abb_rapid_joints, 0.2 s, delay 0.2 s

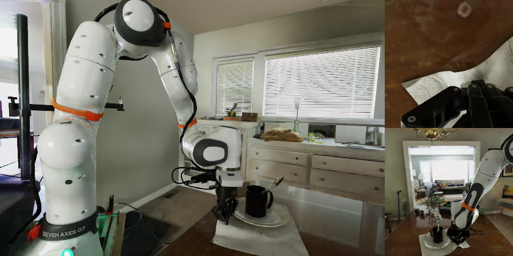R joints 13 13 -7 -146 2 160 63, 449 36 17, -2 -1 -100, 86 50 -2, 3. Camera 173 -535 410, 26 96 -8, 97 -26 2
MoveAbsJ [12.7,13.5,-7.4,-145.9,2.3,159.5,62.6], vmax, fine, tool0;
g_MoveTo 2.9;

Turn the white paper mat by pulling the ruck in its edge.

MoveAbsJ [18.1,12.2,-8.7,-147.4,2.9,160.6,78.4], vmax, fine, tool0;
g_MoveTo 0.0;
